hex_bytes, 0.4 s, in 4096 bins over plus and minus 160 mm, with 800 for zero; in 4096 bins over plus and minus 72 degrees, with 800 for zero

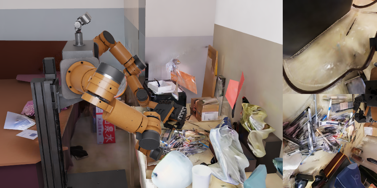R 183 762 1674, 49 74 45, -81 58 -7, 24, tips -97 -80 142, -87 -102 145, -62 -118 142, -37 -90 42, -19 -109 33. L 263 964 1908, 8 97 21, 98 -12 14, 8, tips -97 83 139, -83 96 139, -52 100 132, -37 90 42, -18 109 35. Camera 984, 0 34 94, 100 0 0

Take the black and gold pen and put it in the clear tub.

800800800800800800D828008008008008008008008008008008008008008008007F18057138047F97E6F48800800800800800800800800800800800800800800800
